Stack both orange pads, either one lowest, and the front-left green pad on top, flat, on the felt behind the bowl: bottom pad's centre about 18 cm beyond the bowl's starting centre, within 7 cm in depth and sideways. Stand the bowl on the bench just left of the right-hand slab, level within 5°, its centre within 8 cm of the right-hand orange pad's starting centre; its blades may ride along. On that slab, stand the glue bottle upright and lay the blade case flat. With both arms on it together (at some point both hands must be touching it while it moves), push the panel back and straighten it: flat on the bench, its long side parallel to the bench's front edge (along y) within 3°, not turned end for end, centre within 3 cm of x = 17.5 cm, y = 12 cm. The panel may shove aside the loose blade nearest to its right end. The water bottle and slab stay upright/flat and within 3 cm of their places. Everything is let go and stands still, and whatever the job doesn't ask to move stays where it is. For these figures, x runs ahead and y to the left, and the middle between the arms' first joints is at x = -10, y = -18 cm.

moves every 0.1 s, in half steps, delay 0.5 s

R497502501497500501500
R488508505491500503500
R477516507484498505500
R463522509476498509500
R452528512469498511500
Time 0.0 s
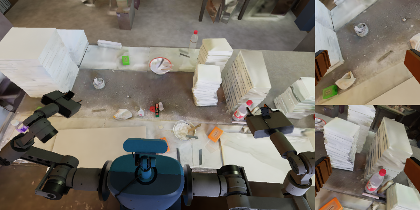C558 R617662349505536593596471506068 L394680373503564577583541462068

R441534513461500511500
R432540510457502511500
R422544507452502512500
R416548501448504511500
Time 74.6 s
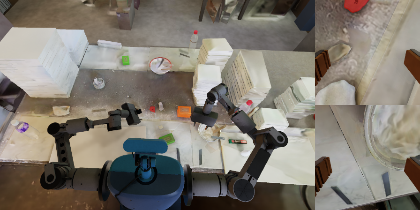C558 R572745361500599489593496465068 L466752390532584544540530413068

L266480445481482521500
L279488416476484516500
L300496391474484511500
L324502373471486506500
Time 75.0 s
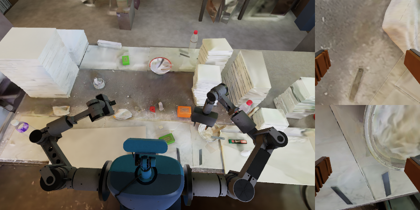C558 R572745361500599489593496465068 L416747400503588546543541419068

L350510358471490499500
L376516348471492491500
L404522344471496487500
L430524344472498481500
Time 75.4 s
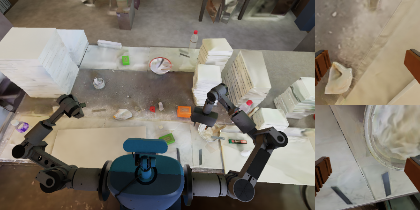C558 R572745361500599489593496465068 L367743387484594532546535418068

L453528349476500478500
L474530357479502474500
L489528369481504473500
L502526381485504474500
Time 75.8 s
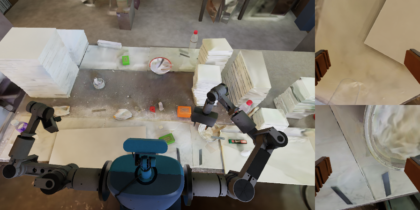C558 R572745361500599489593496465068 L337745357485598510550516415068

L510524396489504476500
L515520412493506477500
L518518428494504479500
L518514443495504482500
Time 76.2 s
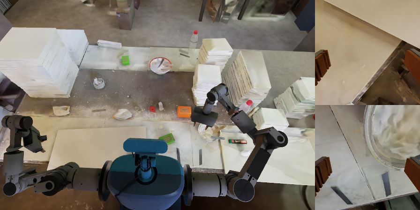C558 R572745361500599489593496465068 L328751326501600492549492413068

L515510461498504487500
L509504478498502493500
L503502490
hold
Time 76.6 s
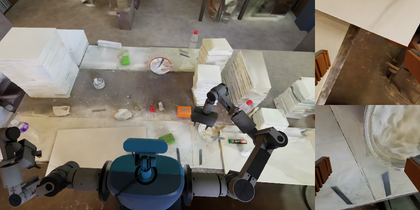C558 R572745361500599489593496465068 L330756305518597484542478412068

hold
hold
hold
R496502501502502501500
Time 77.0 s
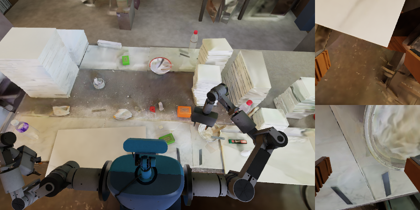C558 R572745361500599489593496465068 L333757298525595481538473412068

R487504502502506501500
R474506502504512501500
R461508503506516502500
R451510501505520504500
R441512500505524504500
R434514498507526504500
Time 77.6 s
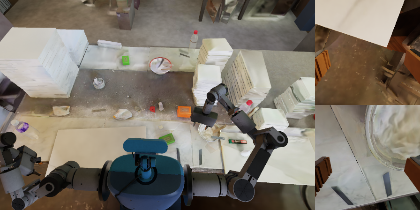C558 R571746361499599489593497464068 L333757298525595481538472412068

R427514494506528506500
R422514488503530509500
R419512483503530509500
R420512481503532511500
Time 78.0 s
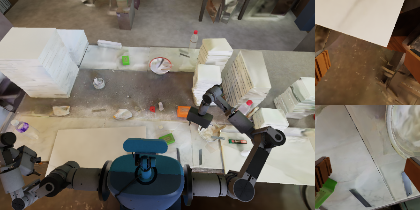C558 R562747362496600494587500450068 L333757298525595481538472412068

R421512477500530513500
R424510474498528512500
R429510471497526510500
R438508470495524509500
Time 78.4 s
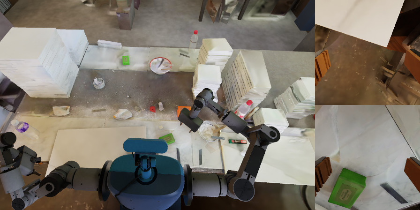C558 R547750360490600499573507431068 L333757298525595481538472412068

R446506472495520509500
R455504475497516510500
R468504482498512508500
R482502490497508503500
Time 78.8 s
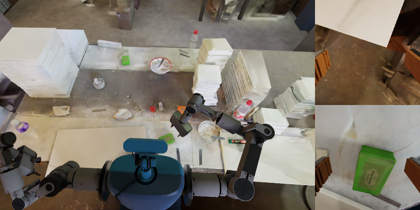C558 R530752355482598503553512416068 L333757298525595481538472412068

R493500496
hold
hold
hold
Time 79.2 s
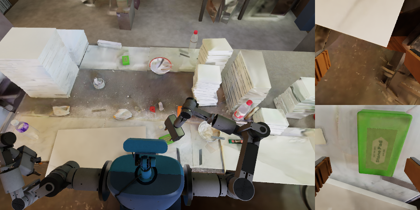C558 R519753350475597503540513409068 L333757298525595481538472412068

hold
R501510498
R501520496
R501524496
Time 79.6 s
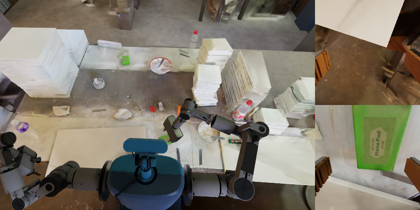C558 R518753348475597502538512408068 L333757298525595481538472412068

R501524496
R502522494
R502522494
R501526498
R500528500
R500528500
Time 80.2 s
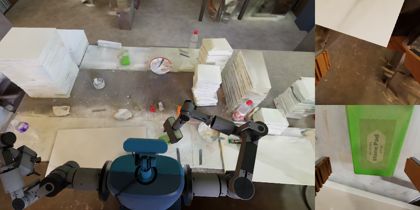C558 R518757348475597502538512408068 L333757298525595481538472412068

R500526500
R500516500
R500510500
R500510500
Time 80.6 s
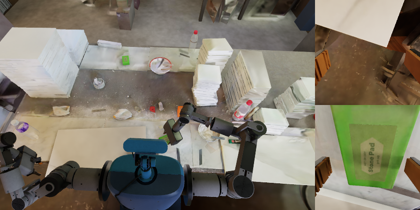C558 R518762347475597502538512408068 L333757298525595481538472412068

R500506500499500502494
R500502500499500502494
R500500500500500500487
R500500500500500500487
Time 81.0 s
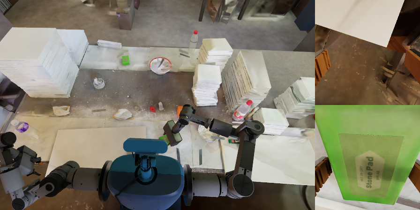C558 R518767347475597502538512408068 L333757298525595481538472412068

R500500500500500500487
R500500500500500500487
R500500500500500500487
R500500500500500500494
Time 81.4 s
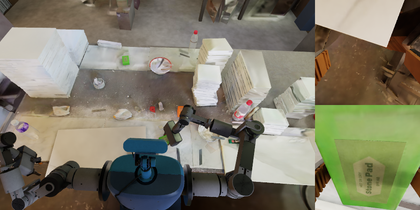C558 R518768347474597502537512408061 L333757298525595481538472412068

R500500500500500500494
R500488500500500500494
R500478500500500500504
R500472500
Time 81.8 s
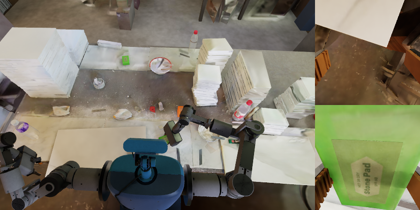C558 R518768347474597502537512408055 L333757298525595481538472412068

R500472500
R500472500
R500472500
R501480503491498495500
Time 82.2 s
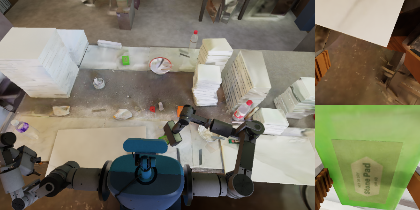C558 R518767347474596502537512408055 L333757298525595481538472412068

R501488504485496489500
R500496500490498493500
hold
hold
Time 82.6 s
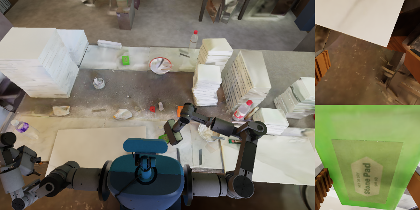C558 R518761347474596502537512408055 L333757298525595481538472412068

hold
R524486570510518503500
R601452720533558508500
R693416812549588511500
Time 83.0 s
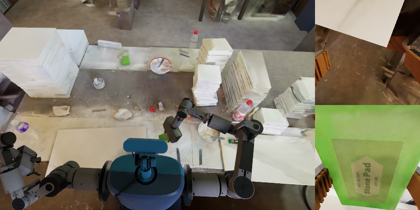C558 R518759348478597495539504408055 L333757298525595481538472412068

R640442687530554505500
R601462599516532503500
R557480553508518502500
R525494520504508501500
hold
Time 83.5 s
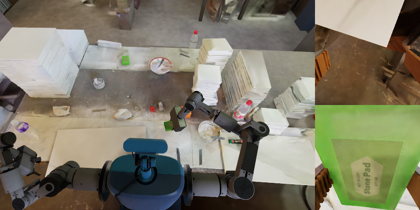C558 R533752377476596516512519403055 L333757298525595481538472412068

hold
hold
hold
R500506506487496500500
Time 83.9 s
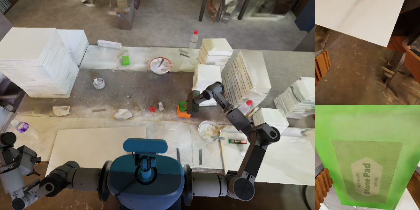C558 R552744399480592533489531406055 L333757298525595481538472412068

R500510513477492501500
R496514511472490502500
R496514511472490504500
R494518505484496503500
R494524498
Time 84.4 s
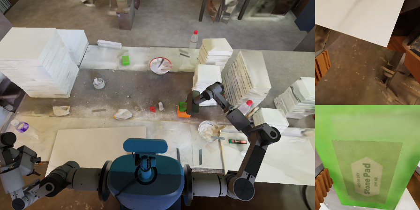C558 R552744399479593531490530405055 L333757298525595481538472412068

R500526500
R500526500
R500520500
R500514500
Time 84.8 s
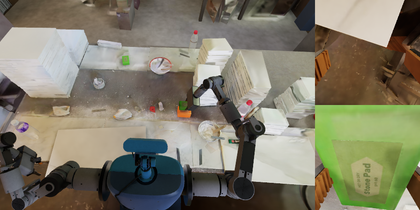C558 R552747402476596513496512401055 L333757298525595481538472412068

R500510500
R500510500
R500506500500500500514
R500502500500500500514
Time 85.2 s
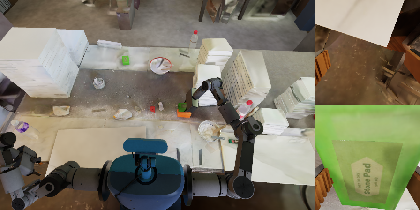C558 R552752401476596512496511401055 L333757298525595481538472412068

R500500500500500500505
hold
hold
hold
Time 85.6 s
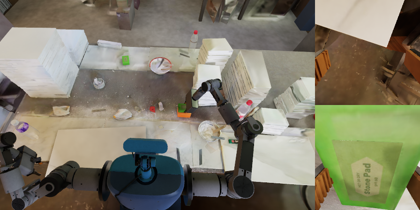C558 R552754401476596512496511401059 L333757298525595481538472412068

R500490500
R502478501
R500474500
R500472500
R498472499
R498472499
R500472500500500500494
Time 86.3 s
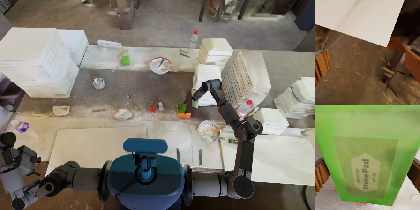C558 R552753401476596512496511401068 L333757298525595481538472412068

R500472500500500500494
R498484499500500500487
R498496499500500500487
R500500500500500500487
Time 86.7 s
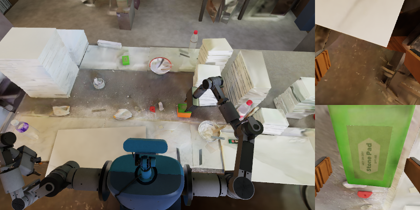C558 R552748401476596512495511401068 L333757298525595481538472412068

R500500500500500500487
R500500500500500500487
R500498500500500500487
R500500500500500500487
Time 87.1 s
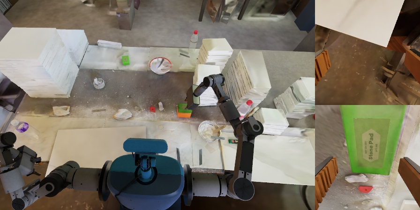C558 R552743401476596512495511401055 L333757298525595481538472412068

R500500500500500500487
R500500500500500500487
R500500500500500500489
R500500500500500500494
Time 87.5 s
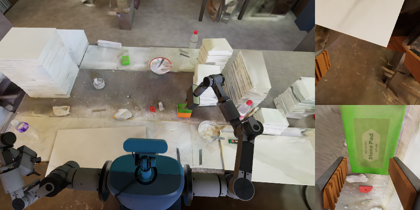C558 R552743401476596512495511401035 L333757298525595481538472412068

hold
hold
hold
R490500497501494498500
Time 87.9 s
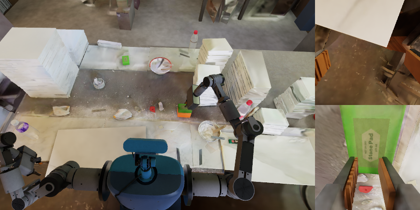C558 R552743401476596512495511401017 L333757298525595481538472412068

R464504489506476495500
R427510477511456491500
R399516462515438486500
R376520446517422485500
R364524432519410485500
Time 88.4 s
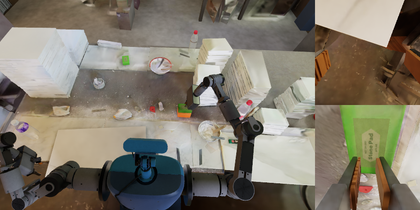C558 R551743401476596512496511401013 L333757298525595481538472412068

R360526418522406484500
R364528405522406484500
R375528398519408485500
R391526401516416488500
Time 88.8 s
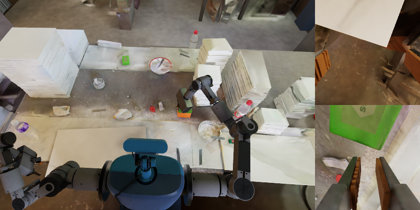C558 R535746395479597512534518408013 L333757298525595481538472412068

R413522410513428492500
R437518428511446493500
R463510457508468496500
R486504483503488499500
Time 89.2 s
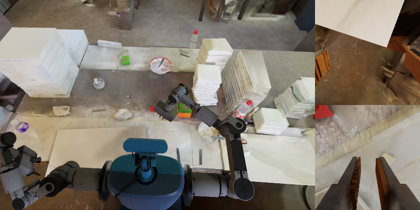C558 R507751378482597514587522455013 L333757298525595481538472412068

R497502497
hold
hold
hold
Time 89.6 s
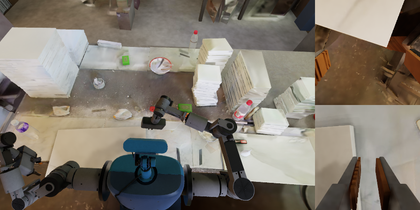C558 R490755361482597515598518502013 L333757298525595481538472412068

hold
R500510500 L499508496504500501500
R501522498 L501516490508500502500
R499528496 L502520488508498500500
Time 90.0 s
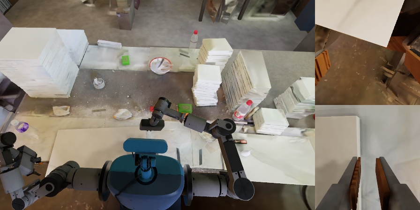C558 R489756360481597515598518506013 L333757298525595481538472412068

R499528497 L502522488508500500500
R499526497500502500500 L500522487508500502500
R499526497 L500520485508500502500
R497522497 L502520492514500502500
R496516499 L504520499520498504500
R496514499 L506520502523498505500
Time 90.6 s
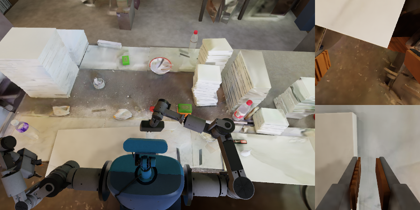C558 R489760360482597515598518506013 L333761295524596486538477410068

R496514499 L505520504524498503500
R494512500 L508514507514498502500
R494510500 L512508510
R494506498 L510504509
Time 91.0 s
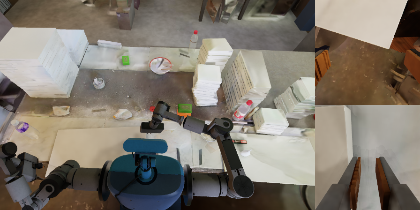C558 R489765359482597515598518505013 L333765294522597494538486408068

R494502498 L508500507
R498500499 L505500506501500498500
R502500501 L502500507501500496500
R504500499501502498500 L503500509
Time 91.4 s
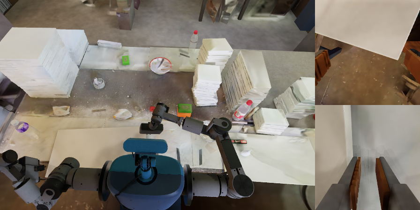C558 R488768359482597515598518505013 L335768295520598507539499408068

R504500499 L503500509
R506500500498502499500 L503500511503500499500
R508500500 L505500512
R510500501499502497500 L505500516503502499500
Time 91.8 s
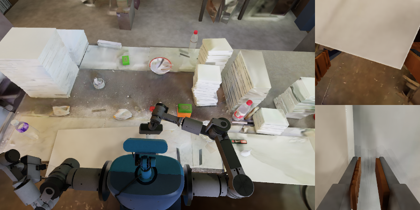C558 R487768359482597515598517505013 L336769296520598506538498408068

R510500501 L506498521
R514500502501504498500 L507498523
R516500503 L509500524503504499500
R513500504498504499500 L509500524
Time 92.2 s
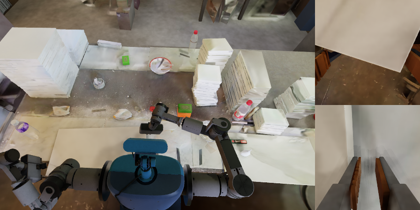C558 R488768359483597515598517504013 L336769297522597507538498408068

R513500506 L509500526
R510500509500504500500 L507500525500504500500
R509500511 L507500525
R507500519501504498500 L507498525
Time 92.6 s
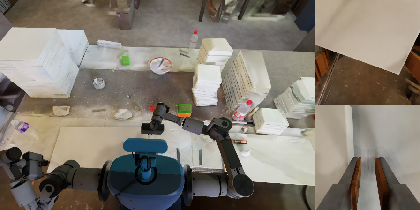C558 R491768359484598514599516502013 L338769301522597508538499407069

R504500526 L507498525501502503500
R502500526 L505500525
R503500524 L504500522
R501500517500502500500 L502500515499502502500
